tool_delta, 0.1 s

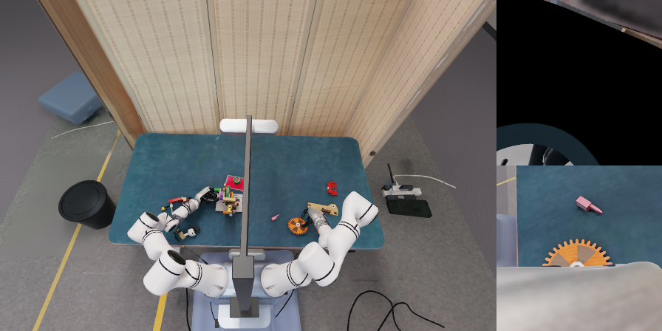R 285 1248 466, -74 68 2, 25 23 94, 38, tips -26 92 125, -43 123 147, -35 73 84, -48 74 69, -61 80 56. L -131 1218 588, 97 -26 4, 5 33 94, 0, tips 22 96 104, 51 105 132, 44 73 82, 57 75 69, 70 80 55. Camera 1303, 1 84 54, 100 -1 0

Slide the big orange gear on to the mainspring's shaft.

R494498495499498499498t500501499i500500500 L500500500t500500500i500499500
